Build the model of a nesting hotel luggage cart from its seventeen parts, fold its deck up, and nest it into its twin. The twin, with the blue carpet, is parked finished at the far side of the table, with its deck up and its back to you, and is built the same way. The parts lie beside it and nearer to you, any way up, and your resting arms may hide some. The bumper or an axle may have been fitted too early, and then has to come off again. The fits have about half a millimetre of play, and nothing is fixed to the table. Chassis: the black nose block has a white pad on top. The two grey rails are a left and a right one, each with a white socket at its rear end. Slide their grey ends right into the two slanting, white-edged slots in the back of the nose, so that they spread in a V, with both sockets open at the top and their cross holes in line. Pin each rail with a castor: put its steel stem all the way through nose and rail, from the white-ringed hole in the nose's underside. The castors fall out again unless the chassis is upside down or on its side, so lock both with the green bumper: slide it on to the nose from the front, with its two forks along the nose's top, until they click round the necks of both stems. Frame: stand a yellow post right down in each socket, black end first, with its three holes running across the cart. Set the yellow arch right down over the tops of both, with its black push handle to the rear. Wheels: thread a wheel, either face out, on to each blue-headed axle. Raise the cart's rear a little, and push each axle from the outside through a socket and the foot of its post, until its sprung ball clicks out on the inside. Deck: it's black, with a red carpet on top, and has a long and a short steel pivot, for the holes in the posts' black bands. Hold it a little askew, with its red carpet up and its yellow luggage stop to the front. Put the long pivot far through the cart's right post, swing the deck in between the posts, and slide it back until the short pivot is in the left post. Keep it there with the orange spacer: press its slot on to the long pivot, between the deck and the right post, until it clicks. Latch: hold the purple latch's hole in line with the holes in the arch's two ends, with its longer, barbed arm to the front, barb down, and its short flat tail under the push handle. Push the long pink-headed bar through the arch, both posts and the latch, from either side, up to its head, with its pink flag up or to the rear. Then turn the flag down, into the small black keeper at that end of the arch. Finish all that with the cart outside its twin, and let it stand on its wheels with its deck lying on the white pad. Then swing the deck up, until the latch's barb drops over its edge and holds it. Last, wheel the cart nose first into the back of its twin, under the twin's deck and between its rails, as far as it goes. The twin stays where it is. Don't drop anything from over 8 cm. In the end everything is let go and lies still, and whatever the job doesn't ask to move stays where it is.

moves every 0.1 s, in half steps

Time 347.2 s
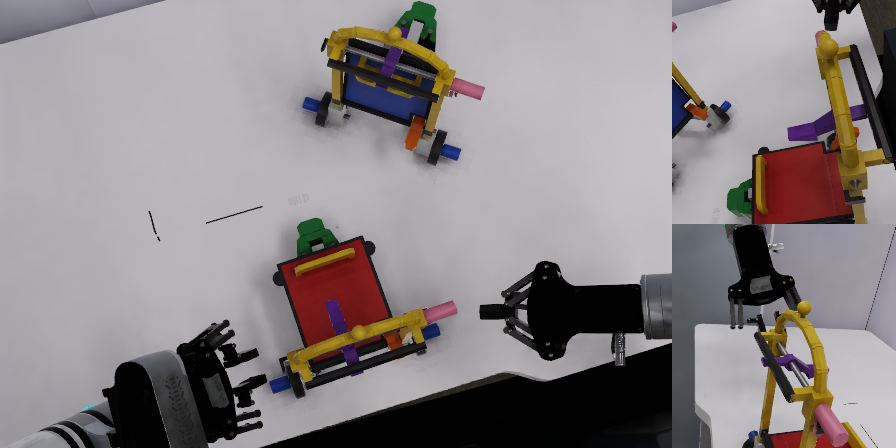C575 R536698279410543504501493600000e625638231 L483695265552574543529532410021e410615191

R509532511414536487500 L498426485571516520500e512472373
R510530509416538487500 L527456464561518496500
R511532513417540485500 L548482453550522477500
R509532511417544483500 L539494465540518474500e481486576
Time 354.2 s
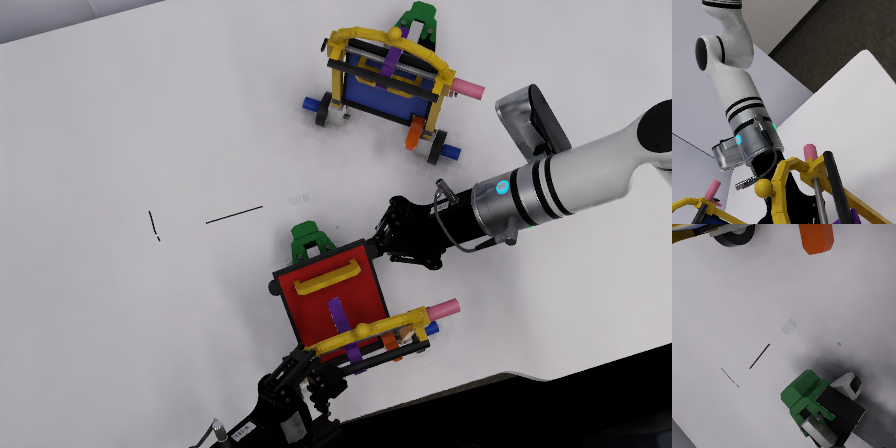C575 R510718298423562485560562450000e594636270 L503692263569536563522572434009e415625186

R503474488515472500500
R506476487516472500500
R504476485516472502500
R507476483514472502500
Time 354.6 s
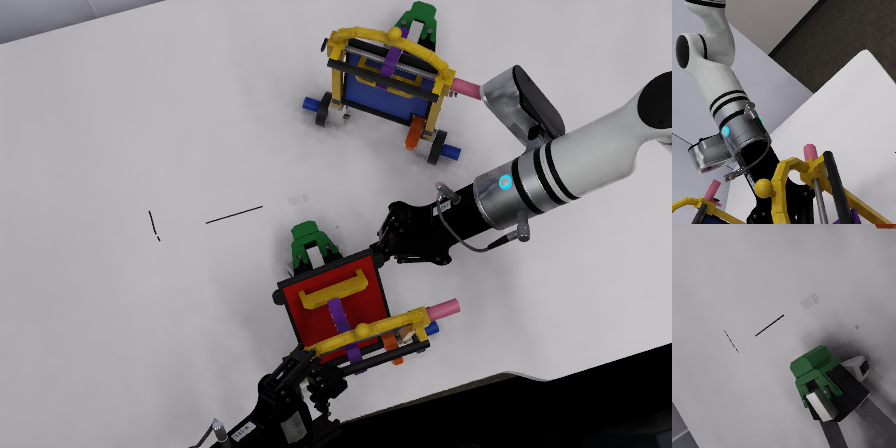C575 R511713295426564477568567470000e594633273 L503692263569536563522572434009e415625186

R505478483514472502500
R505478483515472504500
R505482483515472504500
R507484483513472504500
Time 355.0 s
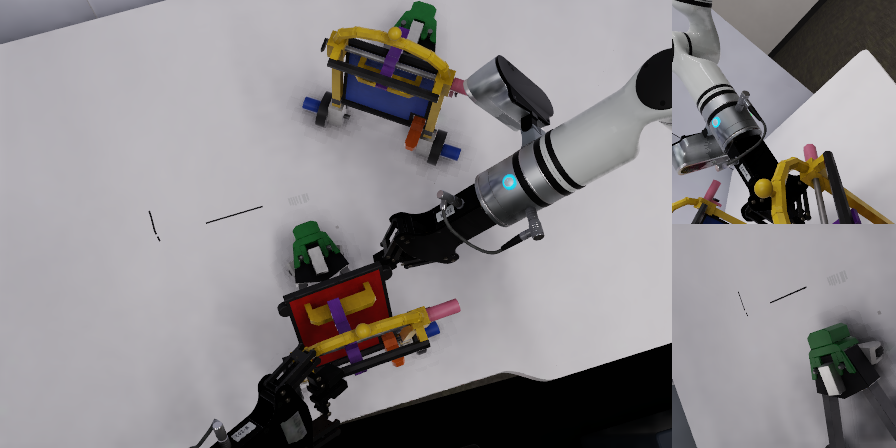C575 R512709291430565470570571491000e594630276 L503692263569536563522572434009e415625186

R507484481513470504500
R507484481513472504500
R508486479513472504500
R508486477513472504500
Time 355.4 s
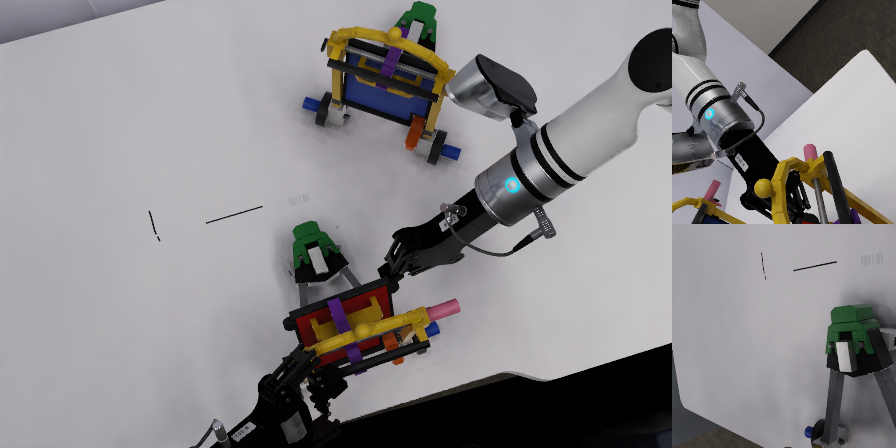C575 R513706287435566463567573513000e593628278 L503692263569536563522572434009e415625186

R508486477513474504500
R508488477511474505500
R510490480507482504500
R507494483504490501500
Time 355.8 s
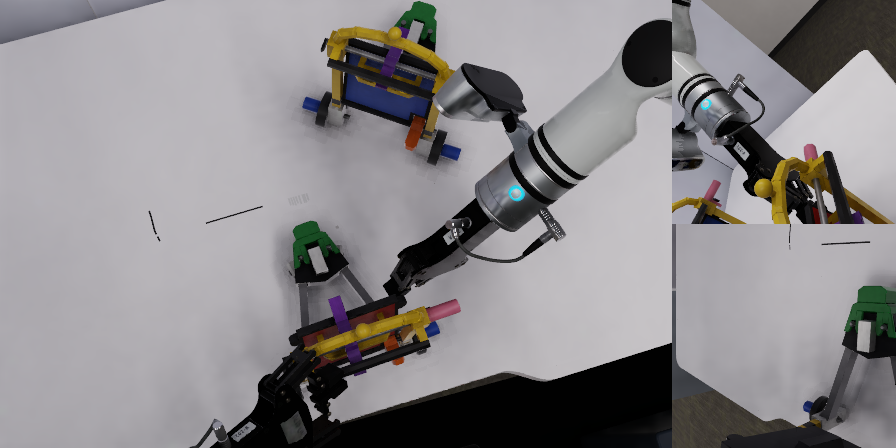C575 R515704283439567458562574527000e594627279 L503692263569536563522572434009e415625186

R507496483
R508496486
R508496486
R508496486
